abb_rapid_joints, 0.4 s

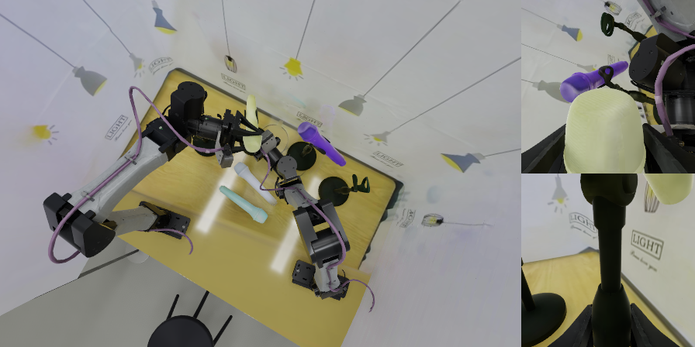R joints 40 132 62 70 -20 0, 399 98 123, 50 86 0, 86 -50 0, 24. L joints -15 89 66 -11 62 91, 340 66 282, 15 -95 -26, -52 15 -84, 51. Camera 205 -8 856, 9 4 -99, 35 -94 0
T_ROB_R: MoveAbsJ [39.8,132.0,61.8,70.5,-20.0,0.0], vmax, fine, tool0;
T_ROB_R: g_MoveTo 24.0;
T_ROB_L: MoveAbsJ [-15.0,88.6,66.4,-11.1,62.1,91.0], vmax, fine, tool0;
T_ROB_L: g_MoveTo 50.6;

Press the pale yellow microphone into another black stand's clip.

T_ROB_R: MoveAbsJ [40.7,131.8,60.8,70.4,-23.0,-0.2], vmax, fine, tool0;
T_ROB_R: g_MoveTo 0.0;
T_ROB_L: MoveAbsJ [-12.6,89.2,62.8,-2.8,55.9,86.9], vmax, fine, tool0;
T_ROB_L: g_MoveTo 9.4;
